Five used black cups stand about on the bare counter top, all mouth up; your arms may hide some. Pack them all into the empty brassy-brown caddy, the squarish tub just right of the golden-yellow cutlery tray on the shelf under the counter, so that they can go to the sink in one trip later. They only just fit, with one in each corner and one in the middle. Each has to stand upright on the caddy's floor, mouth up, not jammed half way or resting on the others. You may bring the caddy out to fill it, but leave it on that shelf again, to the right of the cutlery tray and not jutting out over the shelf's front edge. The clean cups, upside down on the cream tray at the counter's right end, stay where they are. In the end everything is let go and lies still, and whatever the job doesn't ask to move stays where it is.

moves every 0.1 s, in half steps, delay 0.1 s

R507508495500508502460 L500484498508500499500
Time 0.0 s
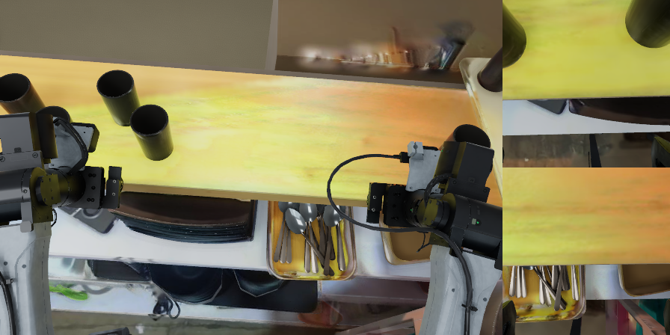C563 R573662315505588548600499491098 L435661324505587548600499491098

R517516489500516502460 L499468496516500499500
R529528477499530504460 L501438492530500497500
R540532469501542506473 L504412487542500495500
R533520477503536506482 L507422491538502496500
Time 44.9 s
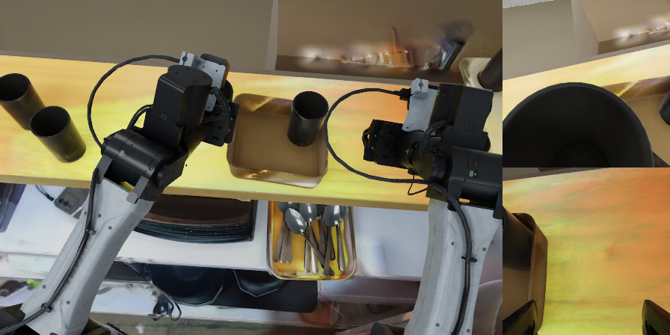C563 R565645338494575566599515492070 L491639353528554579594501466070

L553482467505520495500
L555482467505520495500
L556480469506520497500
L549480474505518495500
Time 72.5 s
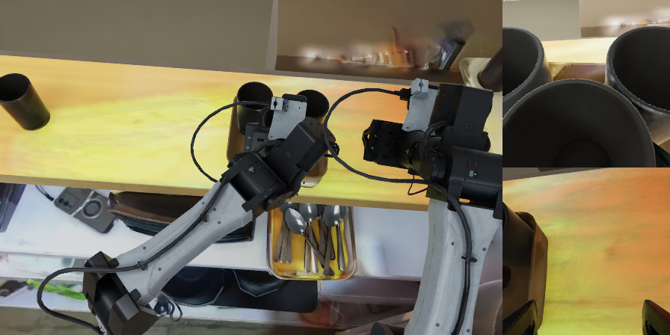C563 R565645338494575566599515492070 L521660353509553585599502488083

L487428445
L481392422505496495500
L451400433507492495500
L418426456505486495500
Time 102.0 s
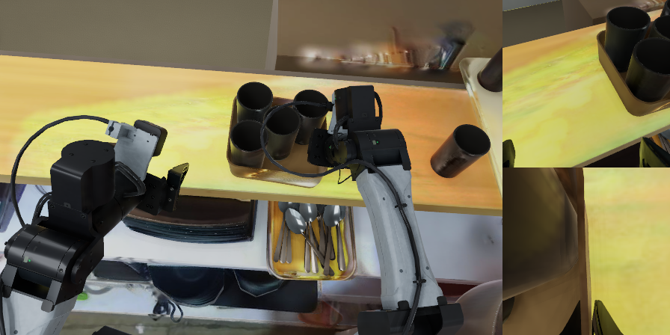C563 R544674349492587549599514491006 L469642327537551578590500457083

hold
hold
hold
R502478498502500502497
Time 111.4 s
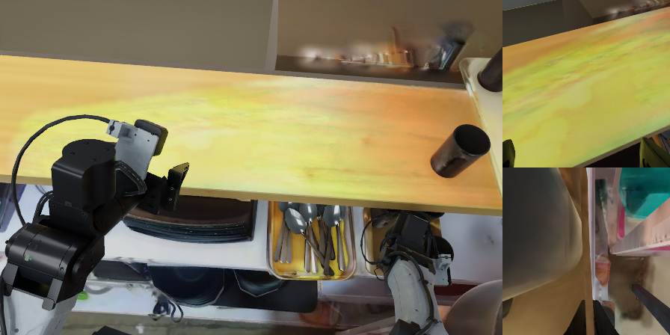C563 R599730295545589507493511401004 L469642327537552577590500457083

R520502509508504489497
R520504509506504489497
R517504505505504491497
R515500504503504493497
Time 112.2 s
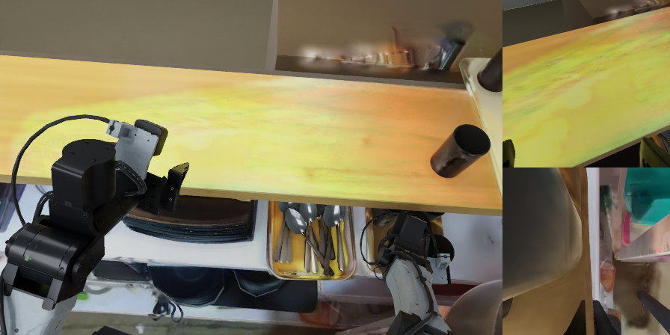C563 R601732296548587508493513401004 L469642327537552577590500457083

R506498501
R506498501
R506498501
R506498501
R506498501
R506498501
R506498501
R504498501
R504498501504502497519
R504498501504502497519
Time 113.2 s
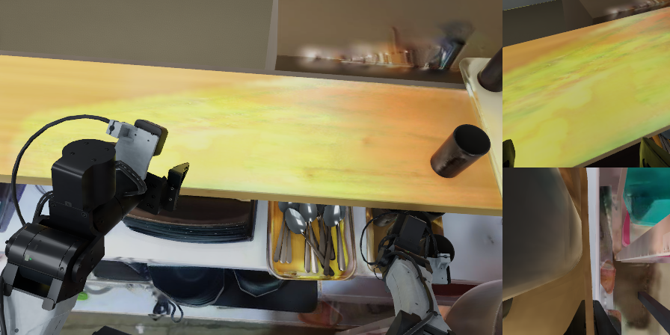C563 R601732296549587508493513401006 L469642327537552577590500457083

R504498499502502498514
R501500492
R498502488
R498502488
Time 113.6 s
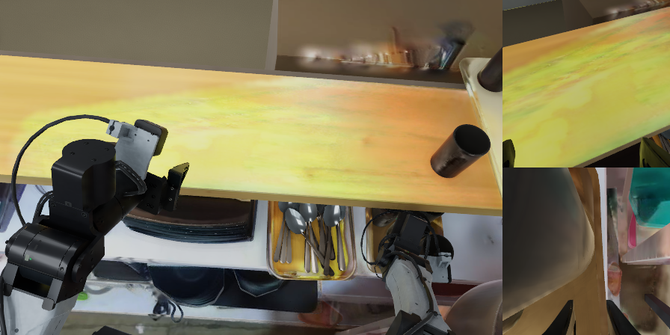C563 R602731298550586511493516402021 L469642327537552577590500457083

R499502496502500502500
R499500506508500501500
R500500514514500502500
R502498524520500501500
R503494532526500500500
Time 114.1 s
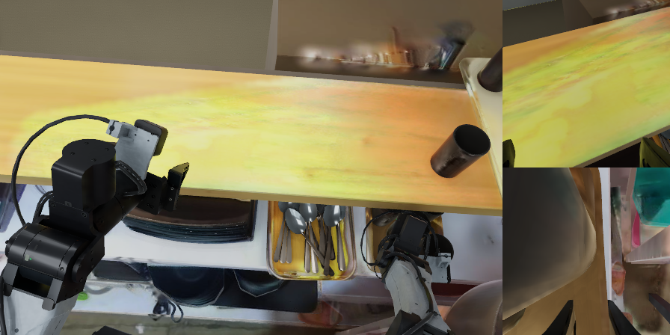C563 R602732299550586513493520402021 L469642327537552577590500457083

R504492538530500499500
R502482536530500499500
R501470532528500498500
R493434509520500499500
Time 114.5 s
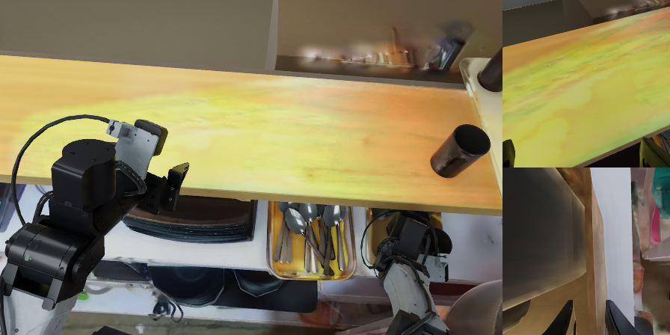C563 R602732303549584522492530405021 L469642327537552577590500457083

R486402488510500498500
R479378469499494496500
R475374459489490496500
R473406456481488497500
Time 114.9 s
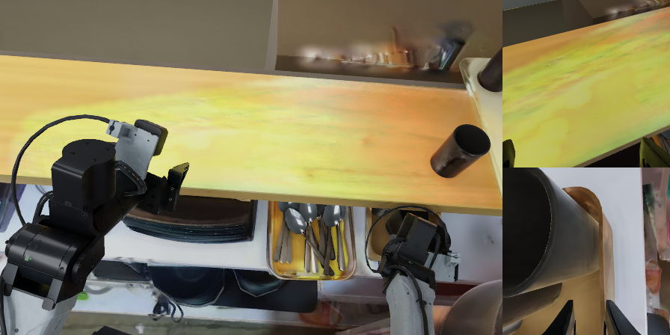C563 R601716303551580531493540409021 L469642327537552577590500457083

R472442450473486498500
R478480453472488500500
R488496461476492500500
R494496475484496499500
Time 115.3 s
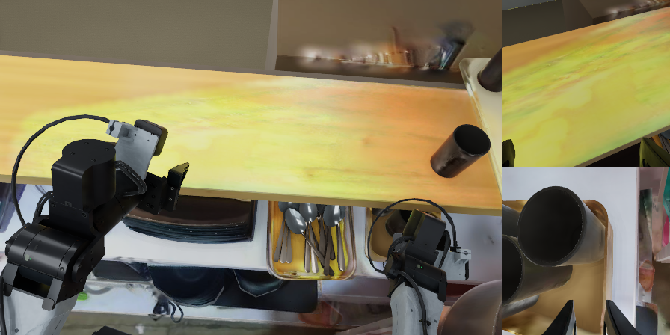C563 R598707300550581530498536407021 L469642327537552577590500457083

R499490482489496496500
R500488488493496495500
R502486489493498495500
R503486491495498495500
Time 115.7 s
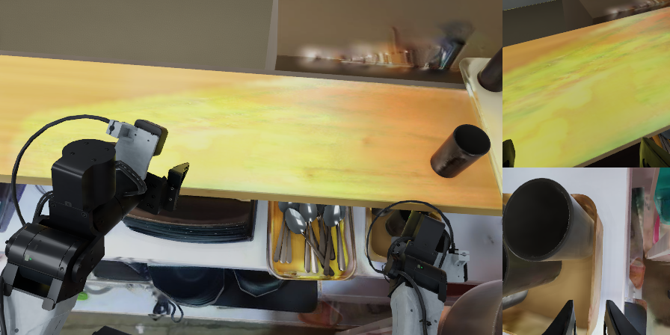C563 R597708298549583527498532405021 L469642327537552577590500457083

R503486491495498495500
R503486491495498495500
R503486491495498495500
R503486491495498495500
R503486491495498495500
R503486491495498495500
R503486493497498494500
R501490494
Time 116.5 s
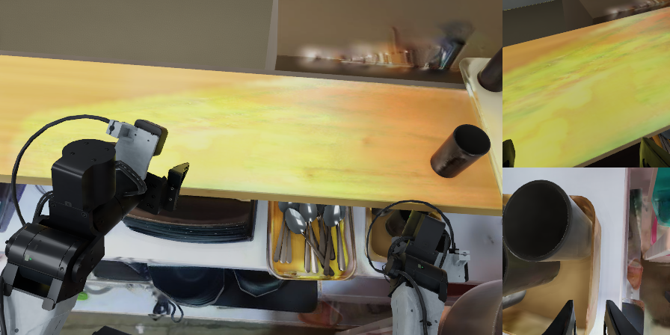C563 R597707298549583526499531405021 L469642327537552577590500457083

R501494496
hold
hold
hold
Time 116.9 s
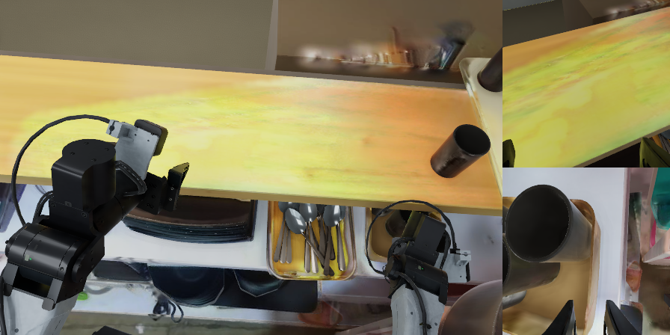C563 R597706297550582526500531405021 L469642327537552577590500457083

hold
R495482493496494499540
R488466488493488495540
R481438481491476491540
R476422474486466488538
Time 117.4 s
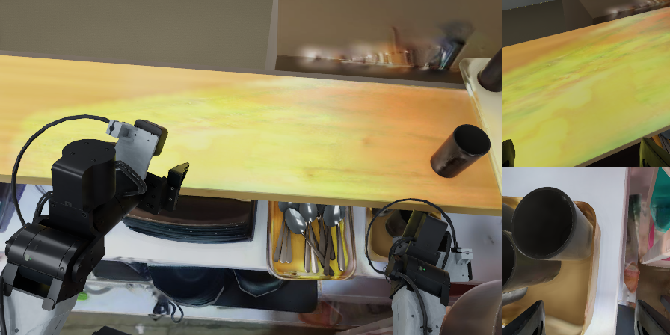C563 R596702297551582527504530405065 L469642327537552577590500457083

R480416477479460485528
R483420484475458482510
R487430496473456480500
R492434501474456480500
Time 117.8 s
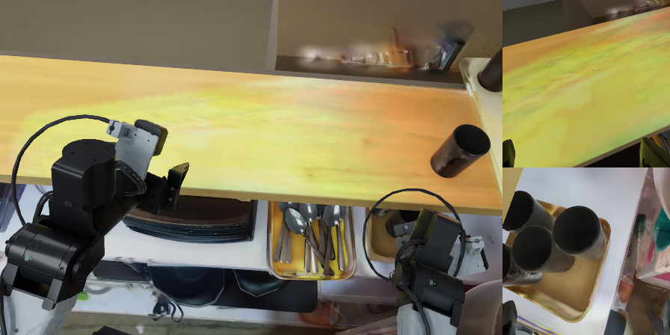C563 R594685296553578534524525406097 L469642327537552577590500457083

R495432507476456477500
R498428511478456477500
R498426514482454475500
R499426518484454474500
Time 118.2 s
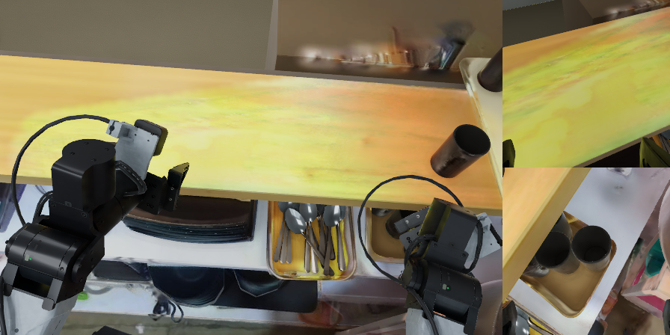C563 R594671297555573540546513412097 L469642327537552577590500457083

R501430534490454475500
R506430552495452479500
R515438581501450482500
R522438602509450482500
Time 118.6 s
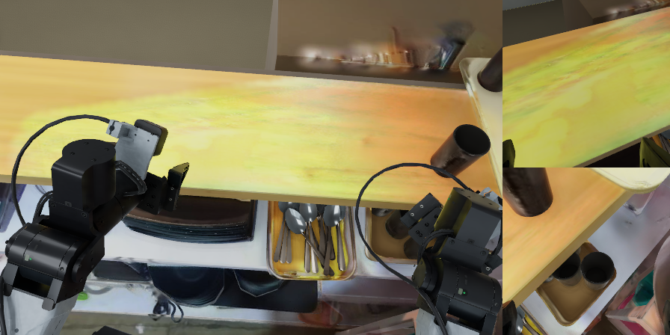C563 R595658301556568548565502424097 L469642327537552577590500457083

R523448608514454486500
R518454598516460487500
R513460583519466491500
R509464569517472493500
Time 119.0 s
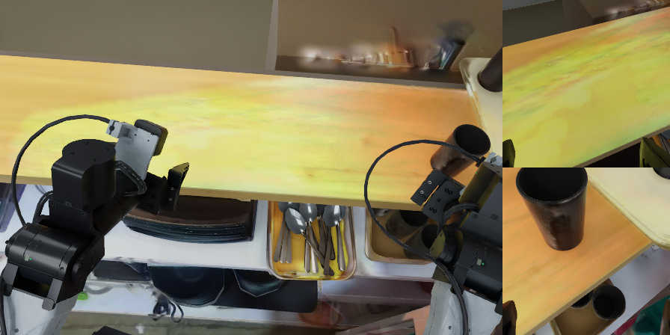C563 R599652314550563559578498437097 L469642327537552577590500457083

R507466560517478495500
R506474550514484496500
R507478541514486498500
R508480537512488498500
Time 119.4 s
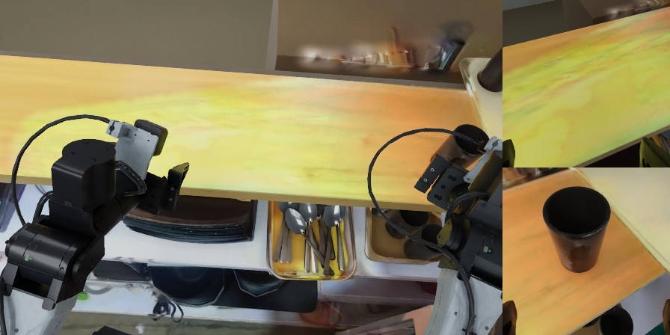C563 R600649320546560565583497444097 L469642327537552577590500457083

R508480537512488500500
R508480537512488500500
R508482537512490500500
R508482535512490500500
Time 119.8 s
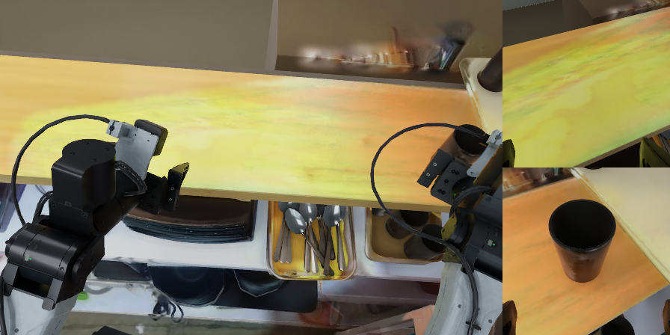C563 R601647323545559568584497447097 L469642327537552577590500457083

R505484532512490500500
R504486526512492500500
R503488522510494500500
R503490520510496500500
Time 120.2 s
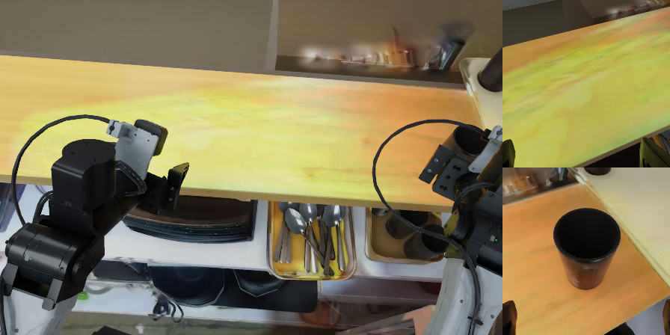C563 R601646324543557570586498448097 L469642327537552577590500457083

R503492520508496501500
R503492518508496501500
R503492518508496501500
R503492518508496501500
R503492518508496501500
R503492518508496501500
R503492518508494501500
R503494516506496501500
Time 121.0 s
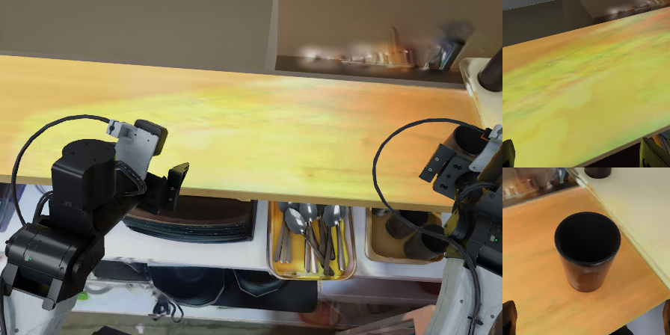C563 R601646325543556571586498449097 L469642327537552577590500457083

R502498512
R502500510
R501498508
R501498508
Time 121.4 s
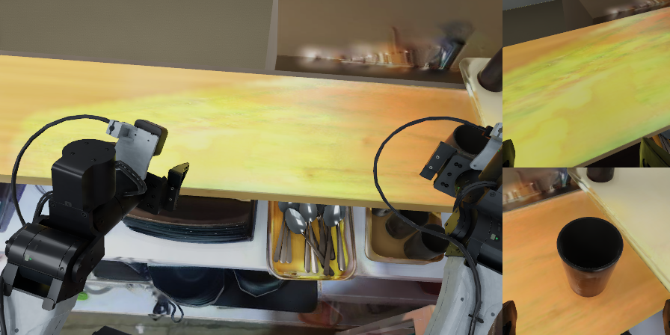C563 R602645326543555571586499449097 L469642327537552577590500457083

R501498506
R501498506
R501498506
R501498506
R501498506
R501498506
R501498506
R501498506
R506510513
R514524522
R524546539
R532568550
R530566548
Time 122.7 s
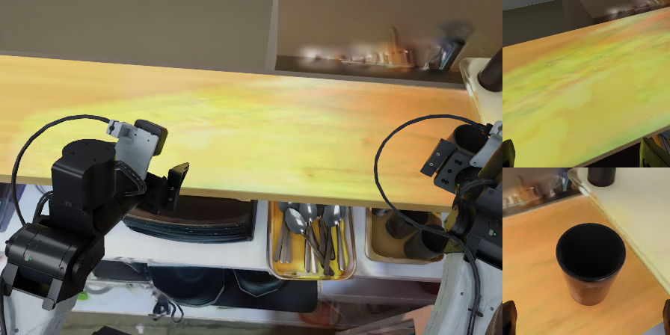C563 R603648329543554572586499450097 L469642327537552577590500457083

R530550546
R527530542
R525522541
R522526535
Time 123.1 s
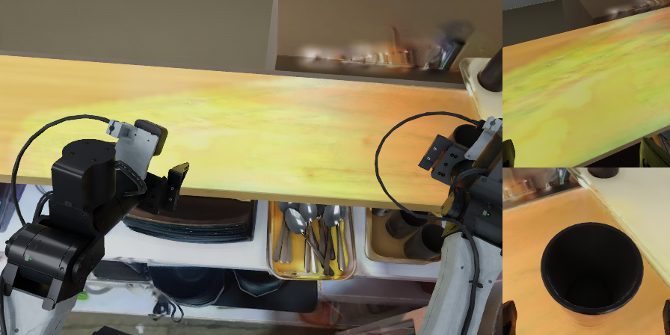C563 R608655336542555572586499450097 L469642327537552577590500457083

R517526528
R513520520
R511520517
R510520515
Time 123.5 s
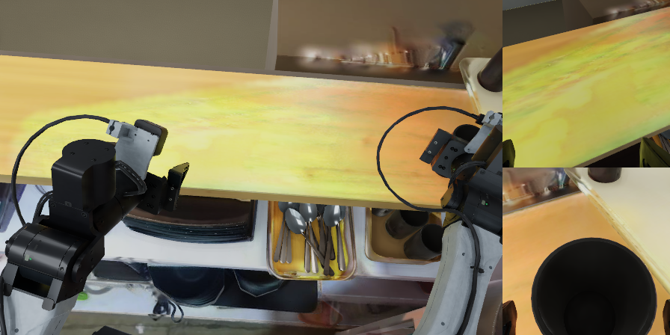C563 R610657340543554572586499450097 L469642327537552577590500457083

R511522517
R511522517
R511520517
R508516511
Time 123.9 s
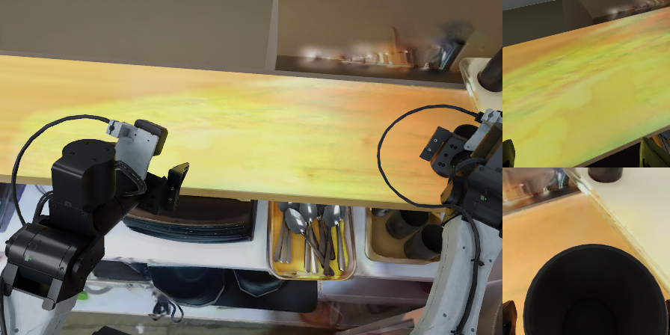C563 R611659342543554572587499450097 L469642327537552577590500457083

R505510507
R503506504
R503506504
R502508502
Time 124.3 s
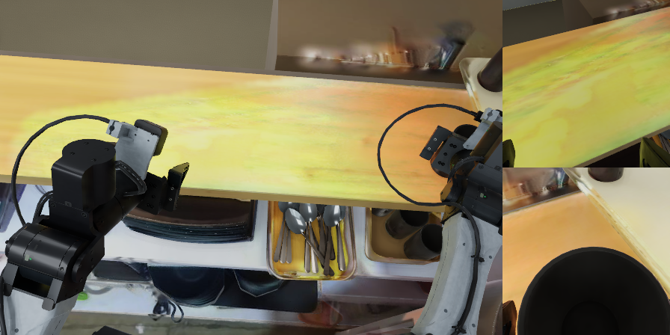C563 R612660343542554572587499450097 L469642327537552577590500457083

R502508502
R502508502
R502508502
R502508502
R502508502
R502508502
R502508502
R502508502
R502508502
R500508502
R500508500
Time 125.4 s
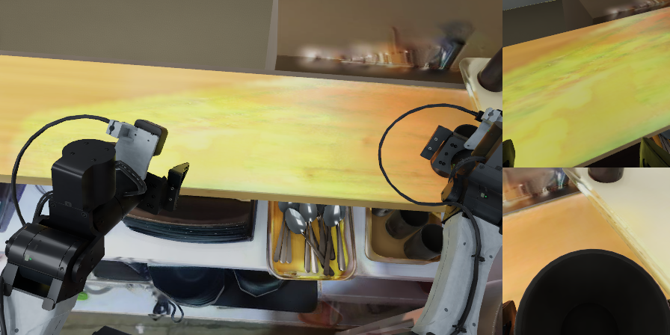C563 R612660344542554573587499450097 L469642327537552577590500457083

R500506500
R500506500
R500506498500502502495
R500506498500502502495
R500506498500502502490
R500508498498502502490
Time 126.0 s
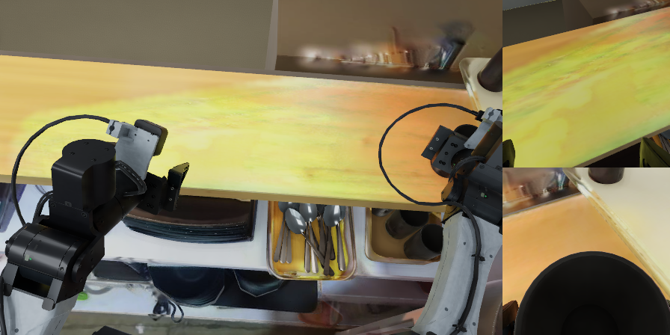C563 R612660344542554573587500450092 L469642327537552577590500457083

R498508498498502502490
R498508498498502500490
R498508498498502502490
R498508498498500502490
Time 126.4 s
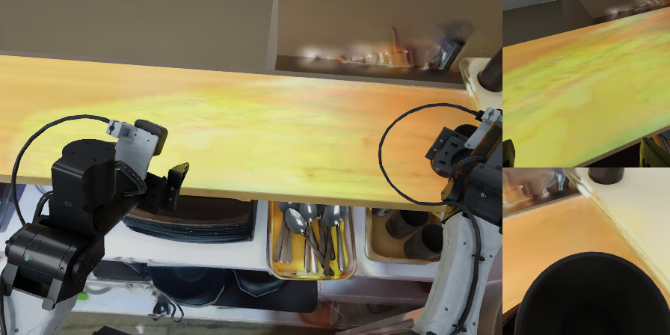C563 R612660344542554573587500450077 L469642327537551577590500457083

R498508498498500502490
R498508498498500502490
R498508498498502502490
R498508498498502502495
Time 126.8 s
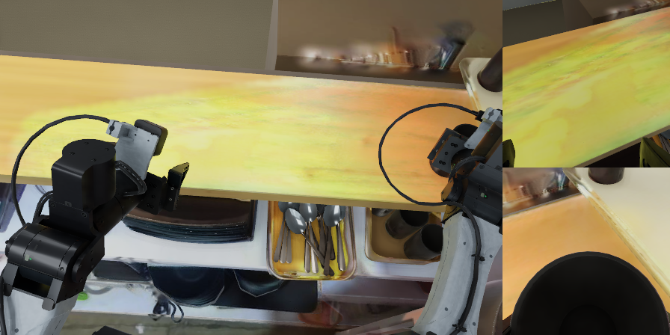C563 R612660344542554573587500450070 L469642327537551577590500457083

R498508498498502502495
R495486493498500502495
R490464485498500502505
R476454463
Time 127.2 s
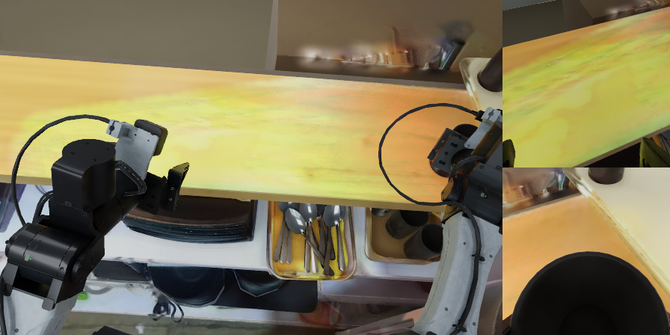C563 R612659344542554573587500450070 L469642327537551577590500457083

R465446443500498500500
R456450428
R448454415502494500500
R445470410502494500500
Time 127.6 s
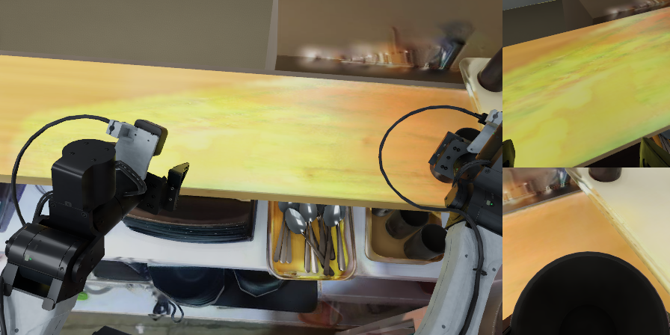C563 R608654337542555573587500450070 L469642327537551577590500457083

R445494408498492500500
R457506434496494501500
R458506438496492501500
R455504434498492500500
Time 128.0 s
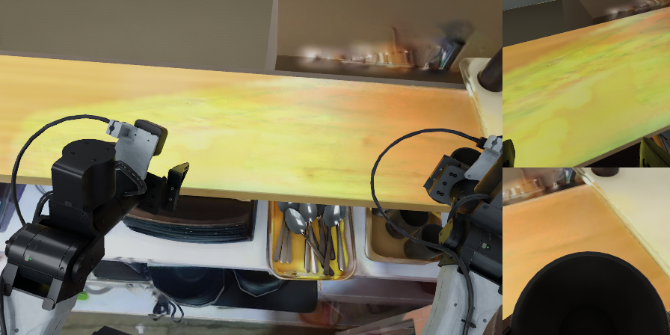C563 R601651325540554574588500452070 L469642327537551577590500457083

R449504421498490500500
R457498434498492500500
R458508438500492500500
R456530440498492500500
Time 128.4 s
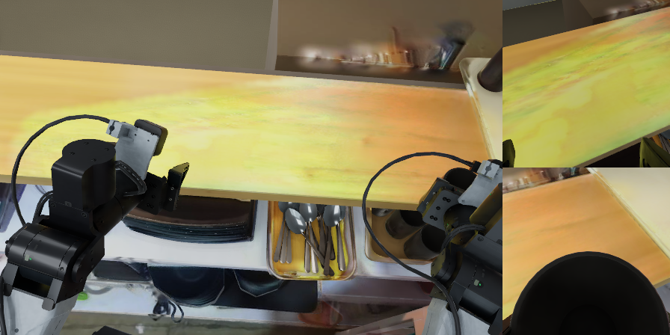C563 R596651315538553576589500455070 L469642327537551577590500457083

R452548431494492501500
R461558447498492500500
R473566468500492500500
R482582487500494500500
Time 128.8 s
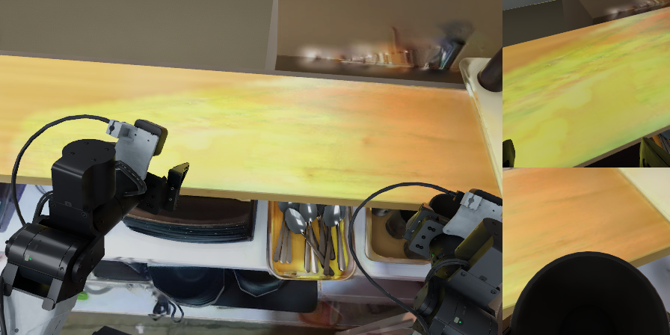C563 R590659305536555576590500456070 L469642327537551577590500457083

R491548497504494497500
R497542507505496495500
R500540512509496493500
R500560512509498493500
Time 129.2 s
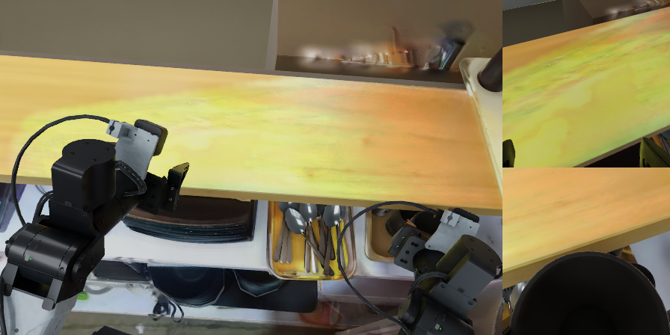C563 R588673304534558574591501458070 L469642327537551577590500457083

R501540508509498493500
R502530510511498490500
R504522514513498490500
R504532512511498492500
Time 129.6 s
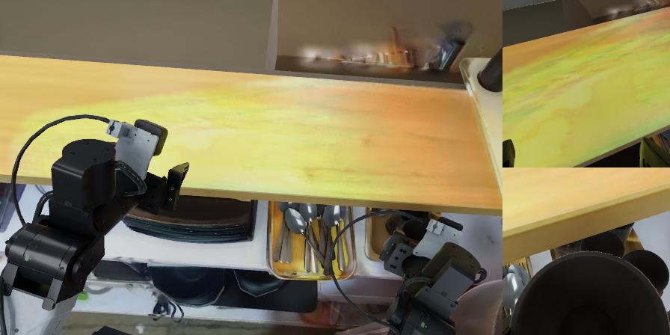C563 R588684304533559574591502458070 L469642327537551577590500457084

R502528510507500493500
R502516510509500493500
R502500510509500493500
R503500508509500493500
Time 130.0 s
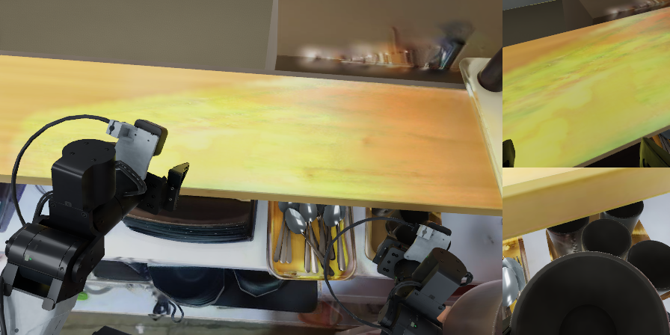C563 R588692305533558574591501459070 L469642327537551577590500457084

R503498508509500493500
R503502506507500495500
R501504504505500495500
R501502504505500495500
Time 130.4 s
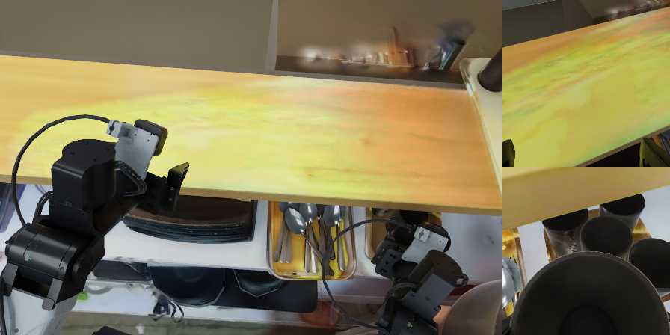C563 R588695305534557575591501458070 L469642327537551577590500457084

R501504504505500495500
R501502504505500495500
R501496504505500495500
R501488504507500495500
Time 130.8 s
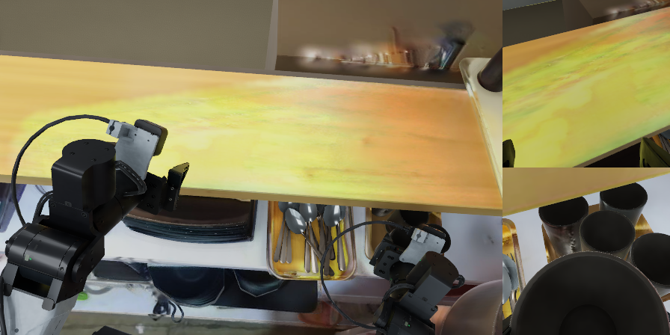C563 R588697305534557575591501458070 L469642327537551577590500457084

R501486504507500495500
R501488504505500495500
R501490504
R498490502
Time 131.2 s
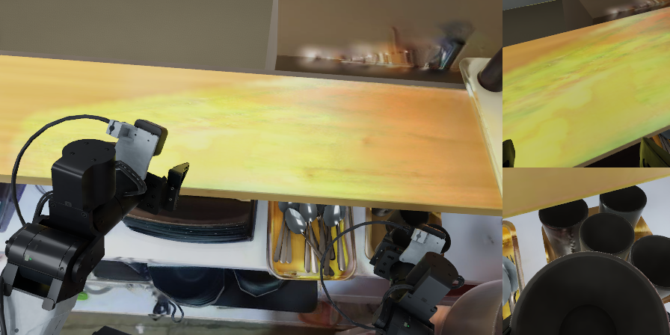C563 R588697306534556575591501458070 L469642327537551577590500457084

R498488502
R498488502
R500490502
R500490502
R500490502
R500488502
R500488502
R500492502
R507496521
R515500540
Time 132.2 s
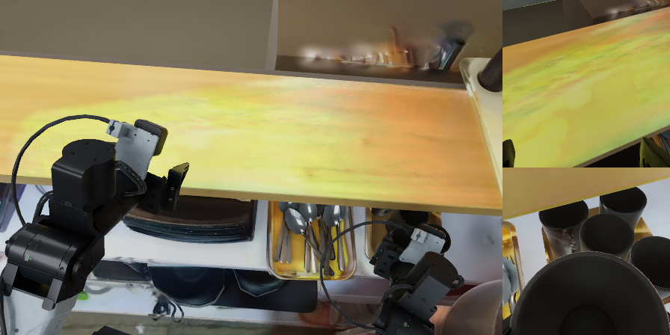C563 R589697306534556576591500459070 L469642327537551577590500457084

R522510559
R525518567
R520518549510502496500
R515520530511504494500
